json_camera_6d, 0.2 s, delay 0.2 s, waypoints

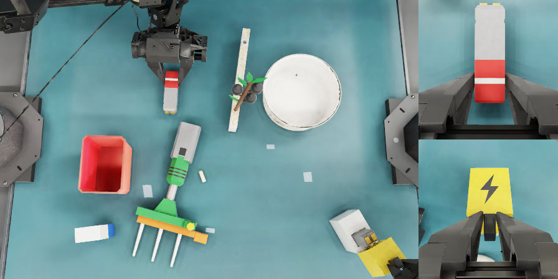R 321 221 613, -7 6 100, -89 45 -9, 12. L -82 -136 810, -5 69 72, -100 -5 -2, 28. Camera 791, 0 -20 -98
{"right": {"position": [0.321, 0.221, 0.613], "rotation": [0.453, 0.891, -0.022, -0.889, 0.450, -0.085], "gripper": 0.012}, "left": {"position": [-0.082, -0.136, 0.810], "rotation": [-0.024, 0.717, -0.696, -0.999, -0.051, -0.018], "gripper": 0.028}}

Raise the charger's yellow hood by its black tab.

{"right": {"position": [0.327, 0.238, 0.618], "rotation": [0.452, 0.884, 0.122, -0.881, 0.463, -0.098], "gripper": 0.010}, "left": {"position": [-0.083, -0.135, 0.811], "rotation": [-0.020, 0.718, -0.696, -0.999, -0.044, -0.017], "gripper": 0.015}}
